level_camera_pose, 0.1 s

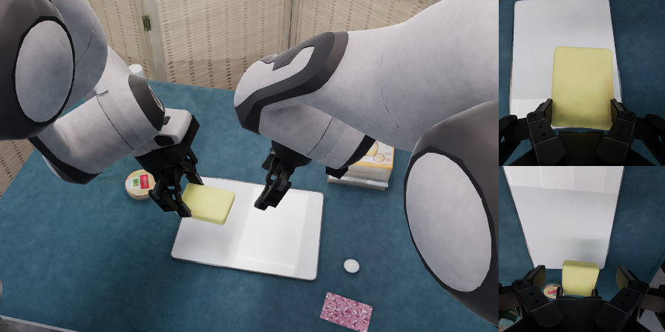R 26 673 564, -39 92 6, -16 0 -99, 85. L -112 746 595, 41 91 -10, -24 0 -97, 64. Camera 851, 0 74 67, 100 0 0
R507668391461592506484500401085 L472686399541591490476500403064

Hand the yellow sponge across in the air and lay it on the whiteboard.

R504669393460592506484500401085 L475686399541591491479500402024
